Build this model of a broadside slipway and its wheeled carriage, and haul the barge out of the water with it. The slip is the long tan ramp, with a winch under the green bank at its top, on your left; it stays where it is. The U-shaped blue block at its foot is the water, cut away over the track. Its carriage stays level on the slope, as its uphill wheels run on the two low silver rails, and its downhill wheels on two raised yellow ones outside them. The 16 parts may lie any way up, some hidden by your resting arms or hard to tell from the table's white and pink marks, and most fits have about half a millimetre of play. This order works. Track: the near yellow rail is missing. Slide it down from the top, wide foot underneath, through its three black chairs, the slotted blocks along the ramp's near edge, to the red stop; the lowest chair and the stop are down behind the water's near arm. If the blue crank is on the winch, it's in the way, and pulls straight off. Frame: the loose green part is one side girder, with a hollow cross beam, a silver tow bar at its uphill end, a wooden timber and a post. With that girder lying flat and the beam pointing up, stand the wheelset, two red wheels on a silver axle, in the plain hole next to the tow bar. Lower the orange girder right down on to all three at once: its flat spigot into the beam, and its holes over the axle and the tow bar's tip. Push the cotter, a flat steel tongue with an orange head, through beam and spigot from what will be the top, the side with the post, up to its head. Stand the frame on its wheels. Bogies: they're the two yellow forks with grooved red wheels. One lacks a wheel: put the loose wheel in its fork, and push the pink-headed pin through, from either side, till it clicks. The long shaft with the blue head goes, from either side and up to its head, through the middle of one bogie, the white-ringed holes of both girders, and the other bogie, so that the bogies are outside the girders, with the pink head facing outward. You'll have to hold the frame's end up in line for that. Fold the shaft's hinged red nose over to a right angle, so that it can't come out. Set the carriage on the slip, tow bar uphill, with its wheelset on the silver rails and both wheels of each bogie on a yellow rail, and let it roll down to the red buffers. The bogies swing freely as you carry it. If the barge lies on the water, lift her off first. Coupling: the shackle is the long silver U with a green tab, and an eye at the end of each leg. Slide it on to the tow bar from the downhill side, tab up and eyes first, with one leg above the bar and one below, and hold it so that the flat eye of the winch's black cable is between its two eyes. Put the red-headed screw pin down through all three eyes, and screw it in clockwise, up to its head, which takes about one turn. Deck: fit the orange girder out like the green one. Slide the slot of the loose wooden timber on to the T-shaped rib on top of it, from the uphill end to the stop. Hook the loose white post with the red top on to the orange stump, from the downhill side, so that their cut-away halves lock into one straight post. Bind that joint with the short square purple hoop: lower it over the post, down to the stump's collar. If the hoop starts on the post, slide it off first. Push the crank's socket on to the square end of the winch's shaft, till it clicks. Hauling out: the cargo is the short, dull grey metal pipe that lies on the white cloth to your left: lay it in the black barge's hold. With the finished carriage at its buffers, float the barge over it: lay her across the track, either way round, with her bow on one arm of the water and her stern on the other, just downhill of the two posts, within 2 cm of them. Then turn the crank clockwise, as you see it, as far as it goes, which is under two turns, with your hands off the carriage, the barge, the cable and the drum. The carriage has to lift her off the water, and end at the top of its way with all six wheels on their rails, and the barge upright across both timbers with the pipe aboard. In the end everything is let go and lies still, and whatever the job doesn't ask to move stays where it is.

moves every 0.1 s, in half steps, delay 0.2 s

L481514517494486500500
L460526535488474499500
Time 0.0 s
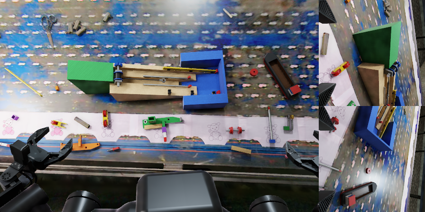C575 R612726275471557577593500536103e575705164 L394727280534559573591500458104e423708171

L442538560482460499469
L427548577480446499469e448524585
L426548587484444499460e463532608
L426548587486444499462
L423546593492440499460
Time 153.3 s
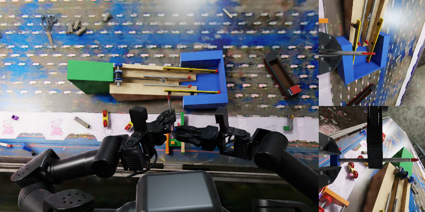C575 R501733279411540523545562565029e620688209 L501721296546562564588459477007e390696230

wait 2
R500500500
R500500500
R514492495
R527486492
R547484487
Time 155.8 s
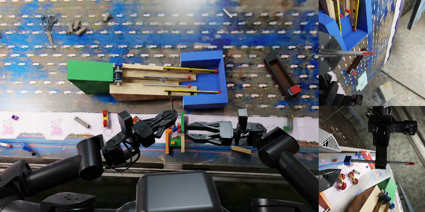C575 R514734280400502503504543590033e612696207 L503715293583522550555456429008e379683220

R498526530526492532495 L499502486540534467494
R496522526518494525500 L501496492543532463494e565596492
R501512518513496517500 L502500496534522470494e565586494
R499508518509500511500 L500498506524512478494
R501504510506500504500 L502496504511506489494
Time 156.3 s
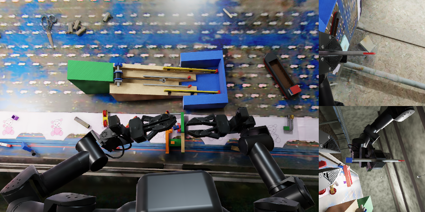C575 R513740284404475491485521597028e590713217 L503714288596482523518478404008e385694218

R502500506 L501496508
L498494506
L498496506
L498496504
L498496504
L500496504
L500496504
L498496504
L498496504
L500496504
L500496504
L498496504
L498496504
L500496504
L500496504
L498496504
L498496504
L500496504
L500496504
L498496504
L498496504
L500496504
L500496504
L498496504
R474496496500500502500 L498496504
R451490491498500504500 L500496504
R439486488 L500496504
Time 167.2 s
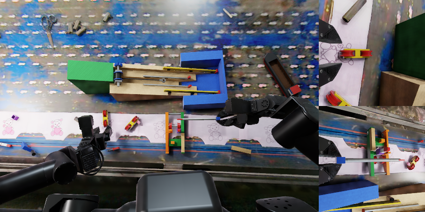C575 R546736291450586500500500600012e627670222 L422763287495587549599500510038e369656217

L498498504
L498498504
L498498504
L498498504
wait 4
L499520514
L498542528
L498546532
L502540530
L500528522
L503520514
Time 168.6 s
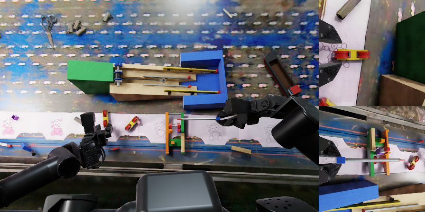C575 R546736291450586500500500600012e627670222 L420771292494587549599501511038e371664214

L502510506
L504504500
L502502498498502502471
L502502498498502502471
L502502498500500500478
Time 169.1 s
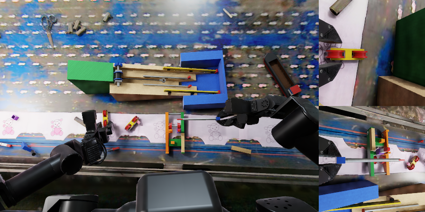C575 R546736291450586500500500600012e627670222 L421773294494587549599501511032e372670213

L500502498500500500488
L500502496500500500488
L500502496500500500488
L500502496
L500502496
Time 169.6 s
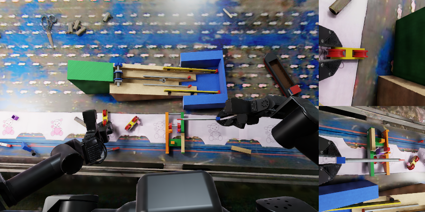C575 R546736291450586500500500600012e627670222 L421773295494587550599501511023e372670213

L500502496
L500502496
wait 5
L502480498498502500490
L504460498498504502490
L520454507501526508490
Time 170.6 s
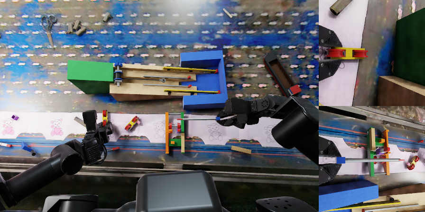C575 R546736291450586500500500600012e627670222 L421772293494587549599500511023e372669214

L539462511503548512490
L549464513505558514490
L553462516507562517490
L555462518509562519490
L557462518511562519490
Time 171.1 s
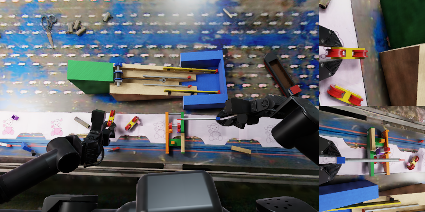C575 R546736291450586500500500600012e627670222 L431765293505587549595512470023e371664217

L559462518511560517490
L559464516509558519490
L559466514509556519490e515544515
L561462514511556519490
L561464512509558521490
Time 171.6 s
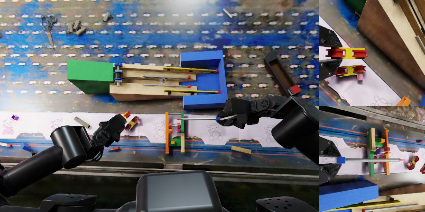C575 R546736291450586500500500600012e627670222 L444758294516586548561530426023e373669221

L565464510507560520490
L565462512508560523490
L561462512508560525490
L563464510504560524490
L561462514504560526490
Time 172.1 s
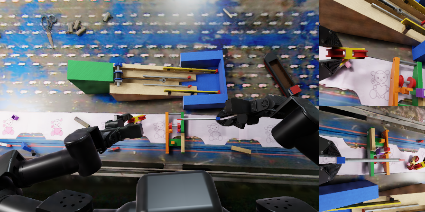C575 R546736291450586500500500600012e627670222 L458752294522589541507540409023e377673231

L559462516502562526490
L557462518500562526490
L555462524500560526490
L557462522498560524490e539482569
L557462522495560522490e544484565
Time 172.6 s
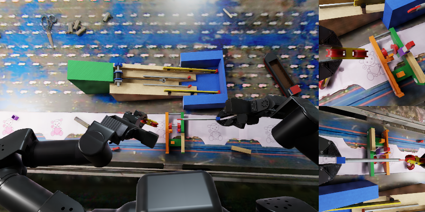C575 R546736291450586500500500600012e627670222 L472745293519595525449532420023e384668249

L557464520491560521490
L559462520489560519490
L561460522489560515490
L559462522487556513490
L557464518485552511490
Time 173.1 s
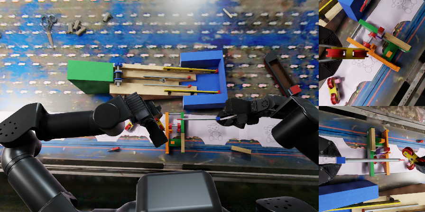C575 R546736291450586500500500600012e627670222 L485738294510599505409511459023e397663266

L551468516483546507490e581490552
L547472513486540505490e579494543
L537480511490528503490
L528486508492520501490
L516490507496508500490
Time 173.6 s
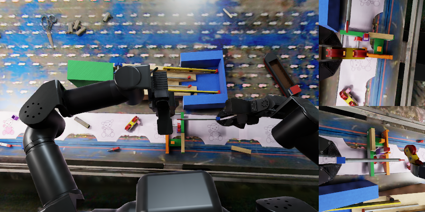C575 R546736291450586500500500600012e627670222 L495732295500599488400500497023e413660277

L510494507
L504494502
L504494502
L504494502
L504494504
L504494504
L504494502
L504494502
L504494502
L504494502
L504496502
L504496502
L502496502
L502496502
L502496502
L502496502
L502496502
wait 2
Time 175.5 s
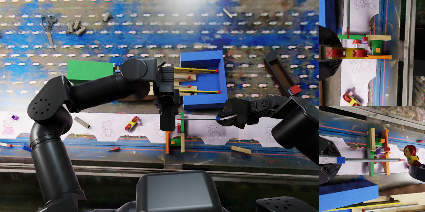C575 R546736291450586500500500600012e627670222 L497731296500599486400500500023e418659279

hold
L516500501
L532500502502498498490
L526500500
L510502499
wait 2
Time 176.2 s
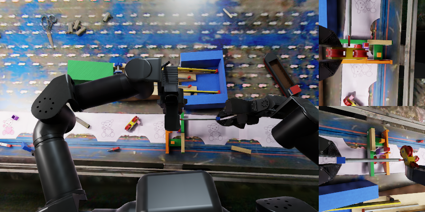C575 R546736291450586500500500600012e627670222 L500731297501599487400501499023e420659280

hold
L502500500
L504500500
L506500500
L506500500
L506500500e506480504
L506500502e508476507
L500498504
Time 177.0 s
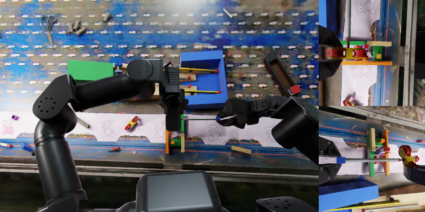C575 R546736291450586500500500600012e627670222 L502731296502599487400502499023e421659281

hold
hold
hold
L508500499
L516500499
L520500499
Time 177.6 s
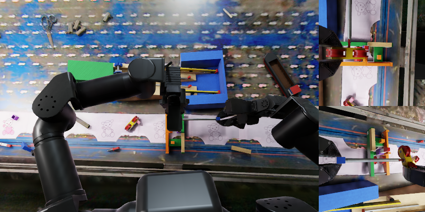C575 R546736291450586500500500600012e627670222 L503731296501599487400501499023e422657281

L518500501
L518500501
L518500501
L520500499
L520500499e520488505
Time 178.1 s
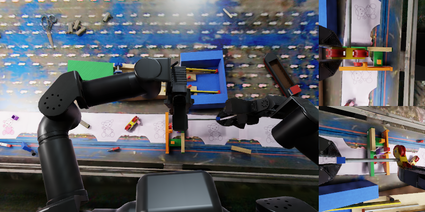C575 R546736291450586500500500600012e627670222 L507731297501599487400501499023e426656282

L520500499e520488505
L518498501
L518500501
L518500501
L520500499
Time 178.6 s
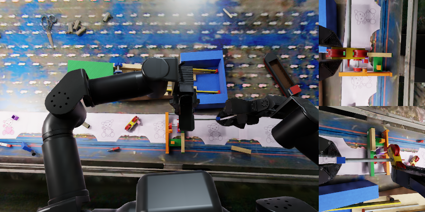C575 R546736291450586500500500600012e627670222 L512731296501599487400501499023e431655283

L520500499
L520500499
L520500499
L512498501
L504498500
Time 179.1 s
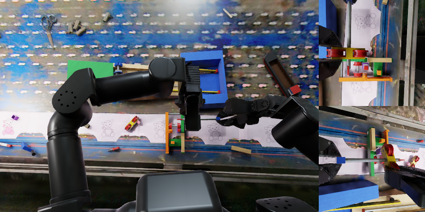C575 R546736291450586500500500600012e627670222 L517731296501599487400501499023e434655284

hold
hold
L500500500500500500523
L500500500500500500524
L500500500500500500519
